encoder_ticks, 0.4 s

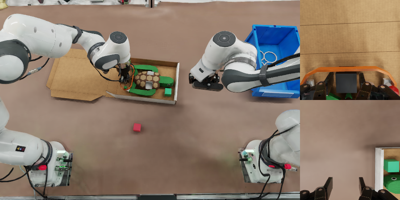R joints -63 28 104 -145 -37 131 -102, 315 -224 153, -3 0 -100, 12 99 0, 50. L joints -11 29 -30 -122 26 142 -141, 425 157 26, 0 -1 -100, 99 -13 0, 49. Camera -96 21 1036, 36 0 -93, -1 -100 0
1333,2368,3234,395,1624,3539,887,50,1919,2379,1709,659,2344,3666,442,49

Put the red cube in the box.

1342,2350,3235,396,1642,3551,926,49,1953,2306,1664,650,2285,3610,481,49
